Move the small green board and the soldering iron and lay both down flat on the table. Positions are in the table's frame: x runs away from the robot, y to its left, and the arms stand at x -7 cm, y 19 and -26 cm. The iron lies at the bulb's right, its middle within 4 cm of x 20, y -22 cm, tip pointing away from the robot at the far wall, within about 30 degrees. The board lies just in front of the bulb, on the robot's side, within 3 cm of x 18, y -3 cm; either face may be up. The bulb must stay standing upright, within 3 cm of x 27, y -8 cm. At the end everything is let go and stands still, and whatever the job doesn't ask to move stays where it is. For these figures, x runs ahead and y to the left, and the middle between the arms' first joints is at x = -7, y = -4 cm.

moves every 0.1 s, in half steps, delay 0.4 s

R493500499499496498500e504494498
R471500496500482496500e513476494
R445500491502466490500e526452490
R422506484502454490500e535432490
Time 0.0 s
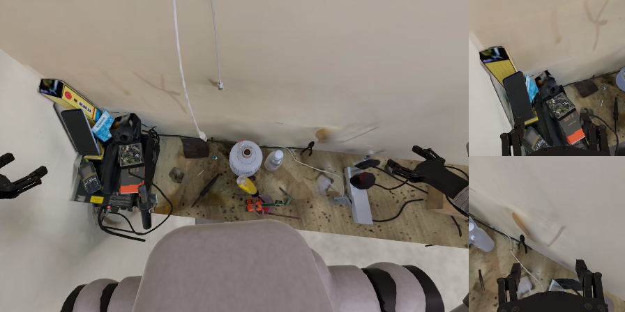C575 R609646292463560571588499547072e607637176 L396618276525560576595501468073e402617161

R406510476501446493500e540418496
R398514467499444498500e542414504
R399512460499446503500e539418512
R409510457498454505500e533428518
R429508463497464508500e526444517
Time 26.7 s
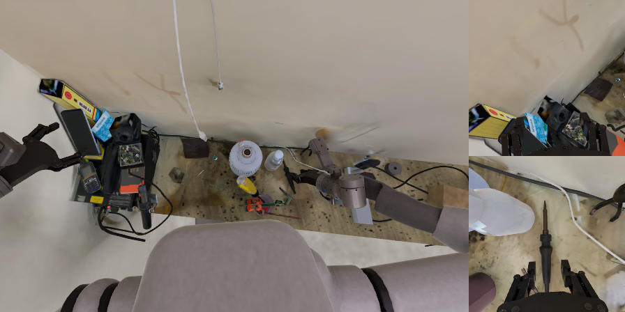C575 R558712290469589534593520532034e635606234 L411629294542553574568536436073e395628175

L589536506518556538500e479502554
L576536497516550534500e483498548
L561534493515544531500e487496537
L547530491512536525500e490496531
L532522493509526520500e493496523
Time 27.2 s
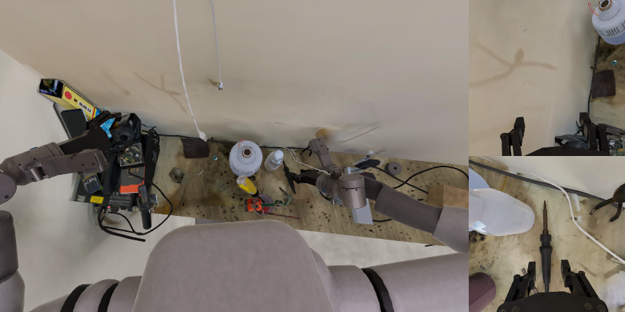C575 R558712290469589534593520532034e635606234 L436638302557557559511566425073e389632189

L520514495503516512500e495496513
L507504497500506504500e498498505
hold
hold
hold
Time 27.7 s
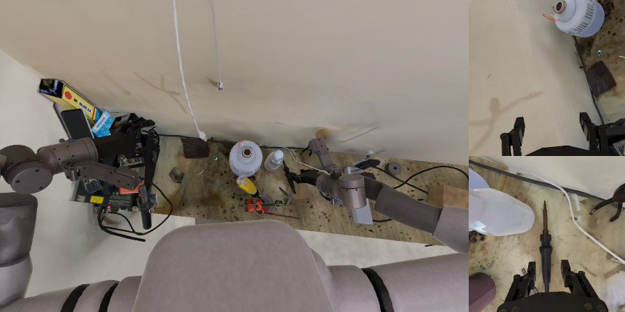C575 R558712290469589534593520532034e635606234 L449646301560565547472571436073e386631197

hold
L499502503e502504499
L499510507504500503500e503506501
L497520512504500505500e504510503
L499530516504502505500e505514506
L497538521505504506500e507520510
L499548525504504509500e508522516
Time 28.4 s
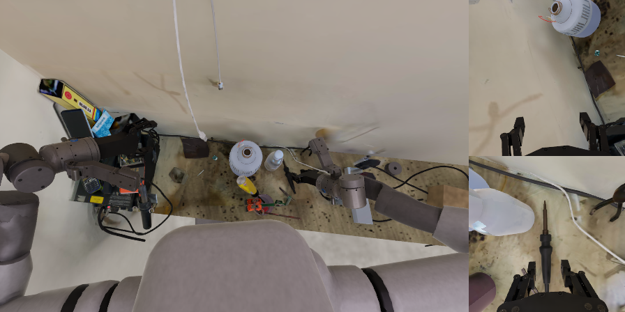C575 R558712290469589534593520532034e635606234 L449647301559566546469571437073e386632199

L504556527505506511500e509526518
L512562525509510514500e510528522
L519568526508512516500e512528525
L529574524506516517500e513530532
L537578522509522518500e515530535
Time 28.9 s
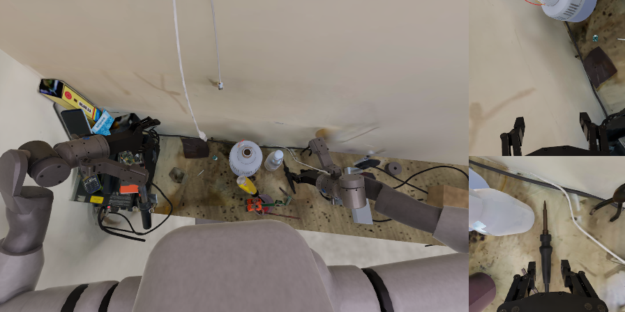C575 R558712290469589534593520532034e635606234 L447656307554569548462571441073e388636201

L545580516508526521500e515528537
L553582510507528523500e517528541
L562582508509532524500e517526545
L567582501510536526500e518522547
L568580494509540529500e517518550
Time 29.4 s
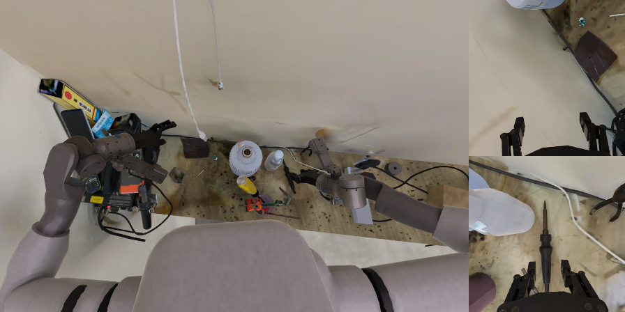C575 R558712290469589534593520532034e635606234 L452675313548574547442567454073e391643208

L568574490508544530500e519516553
L565570487509544529500e519512553
L559568485510544531500e518508551
L551566482508544531500e518506551
L545558483510542531500e518502547
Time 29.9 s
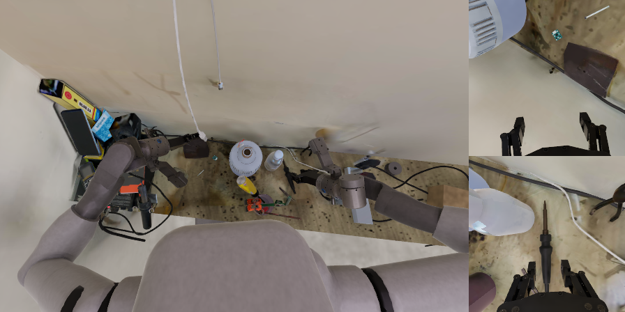C575 R558712290469589534593520532034e635606234 L467697315541582541415551483073e395649220

L534552484510540531500e516500543
L527548483507538528500e515498540
L520540486508532525500e513496536
L514532487507528523500e510494531
L510526489504524518500e509496524
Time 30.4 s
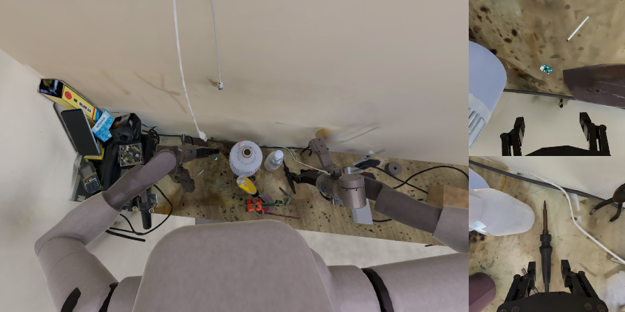C575 R558712290469589534593520532034e635606234 L479713312530588536405523522073e400650232

L506520495503516512500e506496517
L502512495502510508500e503498510
L503506496e502500504
hold
hold
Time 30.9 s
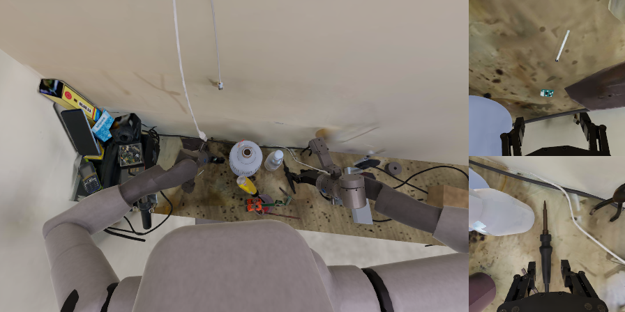C575 R558712290469589534593520532034e635606234 L482721309521591535411503546073e403650239

hold
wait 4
L503508496505506496460
L507518492509514491460
L499522489505510496472
L496522491500502500490
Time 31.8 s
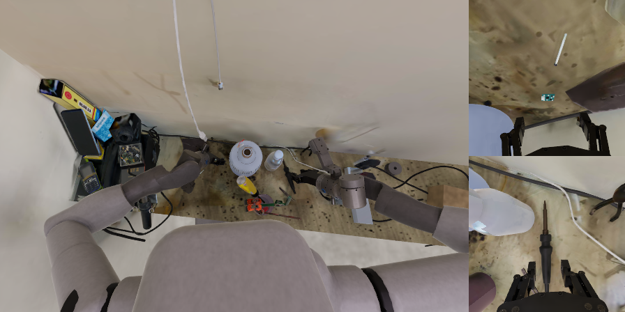C575 R558712290469589534593520532034e635606234 L482723309519592535413499549073e403649241

L496518497
L500516496
L501516497
L501516497
L500518496
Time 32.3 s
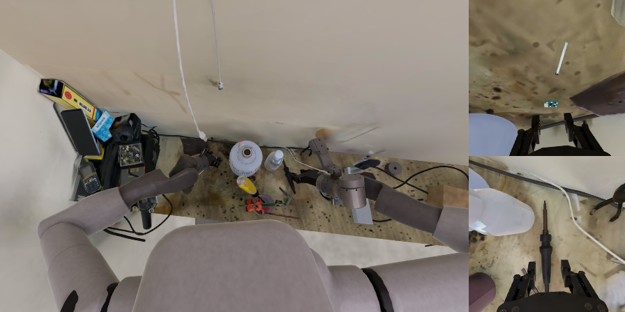C575 R558712290469589534593520532034e635606234 L483726308525589538416500555032e401648239

L500516496
L501510497500500500469
L497510495498500501469
L496508495498500501482
L496506495498500501484
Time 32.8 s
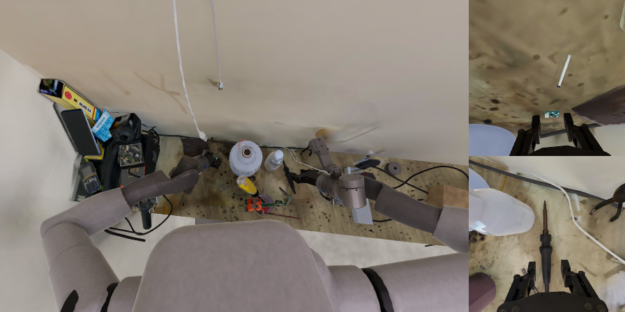C575 R558712290469589534593520532034e635606234 L483729308525589538416500555032e402649239

L496506495498500501485
L496506495498500501484
L496494495
L496480495
L492476493511490499490
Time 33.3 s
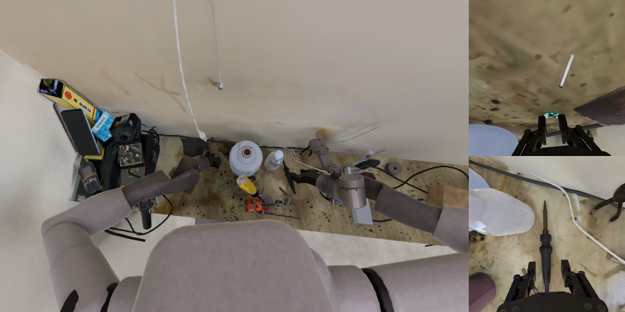C575 R558712290469589534593520532034e635606234 L484730308525589539417500555017e402649239

L491478491522480496490
L492490473522478494490
L492490473522478494490
L496496478511488495490
L500504482
L498502496
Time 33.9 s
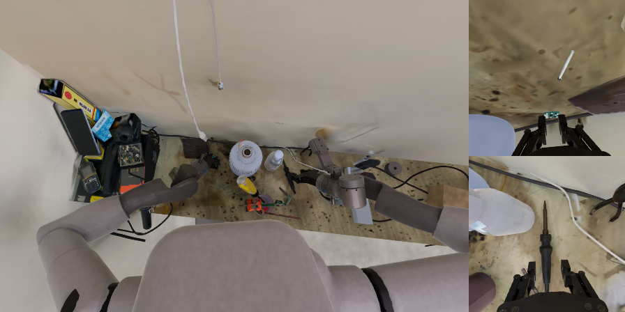C575 R558712290469589534593520532034e635606234 L482725308522584550412496547017e400649235

hold
hold
L526508466492508502490e509510500
L581518397477526507490e530532497
L621512345469540508490e548550495
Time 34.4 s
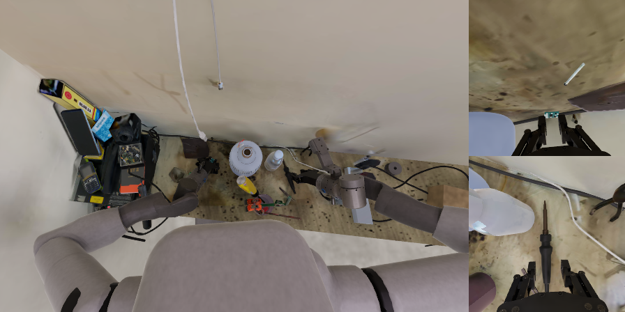C575 R558712290469589534593520532034e635606234 L481724305520579557409495540017e399651229

L603498369475534503490e543542493
L549494441490516498490e520518495
L510498489
hold
hold
hold
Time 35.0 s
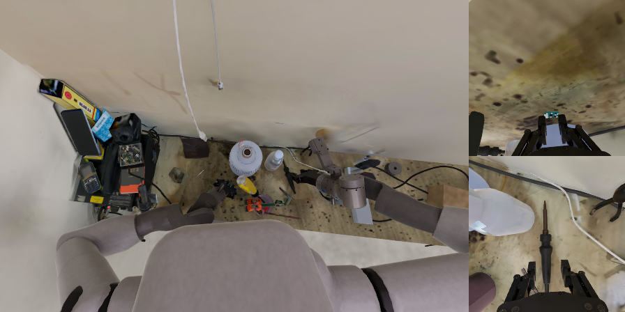C575 R558712290469589534593520532034e635606234 L499727281526589537420499560017e406657229

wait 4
L504510503
L506520504
L505518502
L503512501
L501506502498500501515
L501502502498500501515
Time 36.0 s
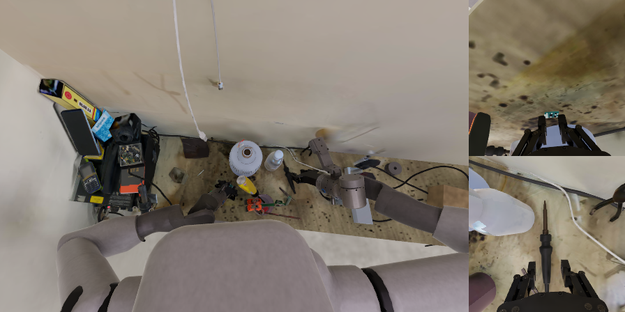C575 R558712290469589534593520532034e635606234 L501728279528589536421500561017e406658228

L499500503500500500512
hold
hold
hold
hold
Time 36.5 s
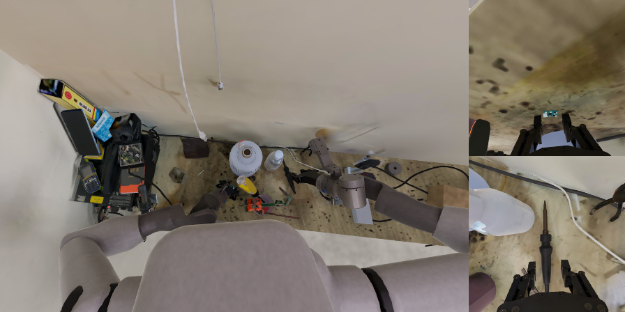C575 R558712290469589534593520532034e635606234 L501730280528589536421500561028e407659229

L498490501
L498478501
L492458511506500499540
L484448517510502497540
L480444518512502497529
L479442521513502496511
L488464512508502498500
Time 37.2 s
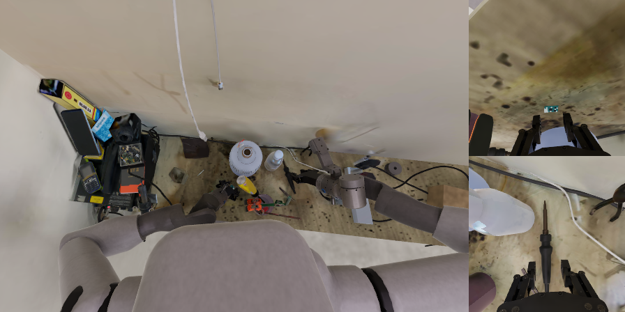C575 R558712290469589534593520532034e635606234 L501727279528589536421500561037e406658229

L495486507
L500496504
L500498504
L500498504
L500498504
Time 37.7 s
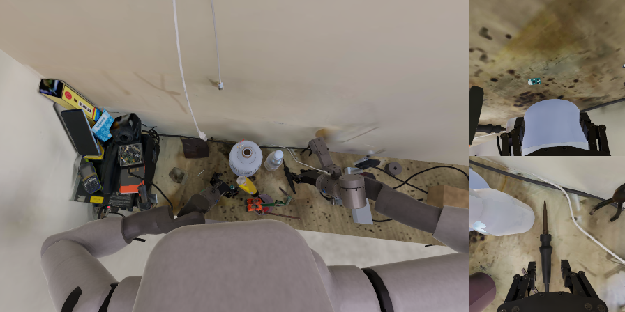C575 R558712290469589534593520532034e635606234 L497716282530586542422497563072e401653227

L500498504
L500498504
L500498504
hold
hold
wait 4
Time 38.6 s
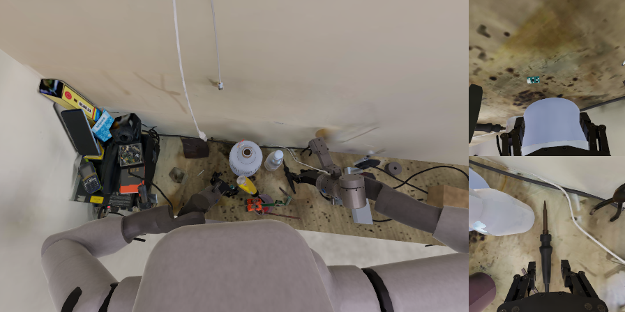C575 R558712290469589534593520532034e635606234 L497716282530585542422497563072e401653228

hold
hold
hold
hold
hold
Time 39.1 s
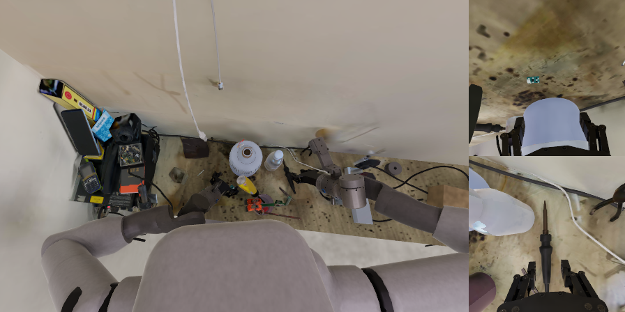C575 R558712290469589534593520532034e635606234 L497716282530585542422497562072e401653228

hold
hold
hold
hold
hold
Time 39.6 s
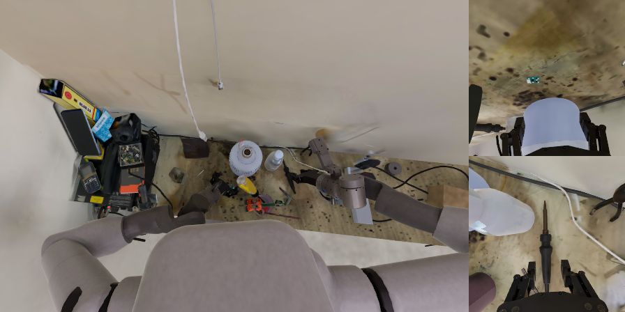C575 R558712290469589534593520532034e635606234 L497716282530585542422497562072e401653228

done
